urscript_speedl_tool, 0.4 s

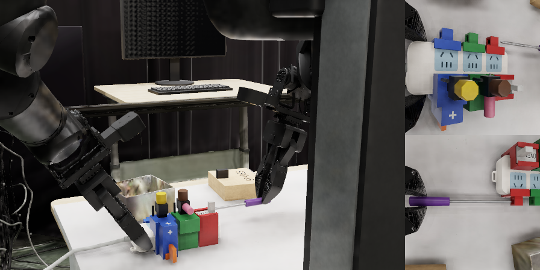R 129 359 1015, -31 94 -14, -38 1 92, 14. L -109 387 864, 53 82 23, 39 0 -92, 69. Camera 400, 0 21 98, 100 0 0

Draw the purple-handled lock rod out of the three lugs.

speedl(in_tool([-0.179, -0.071, -0.063, -0.10, -0.04, 0.27]), a=5) # right
rq_move(255) # right
speedl(in_tool([0.000, 0.000, 0.000, 0.00, 0.00, 0.00]), a=5) # left
rq_move(177) # left
